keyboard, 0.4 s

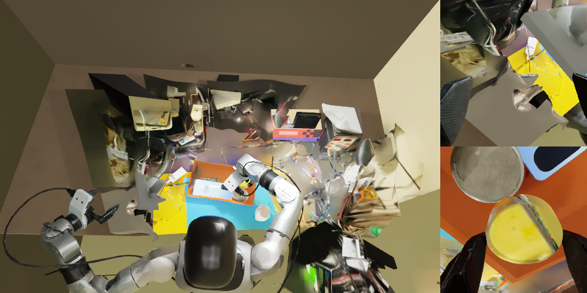R 97 1053 318, 2 100 0, -67 2 74, 62. L -351 852 191, 45 58 68, 85 -5 -53, 82. Camera 1113, 0 92 40, 100 0 0

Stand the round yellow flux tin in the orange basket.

R> d1 f2 x11
